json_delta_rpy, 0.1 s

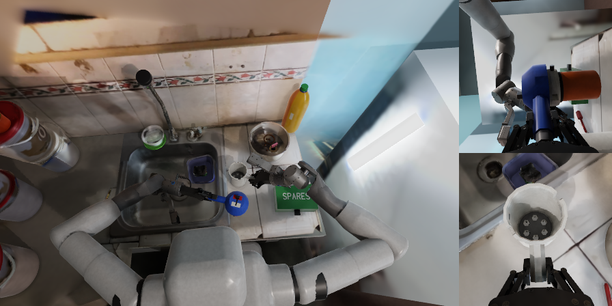R 400 -156 254, 33 52 -79, 84 -54 -1, 20. L 302 9 333, -32 -95 -1, 0 1 -100, 24. Camera 42 -45 1238, 45 -2 -89, -8 -100 -2

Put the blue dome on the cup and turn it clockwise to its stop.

{"right": {"grip": 0.00}, "left": {"position": {"x": 0.4, "y": 0.5, "z": 2.1}, "grip": 0.00}}
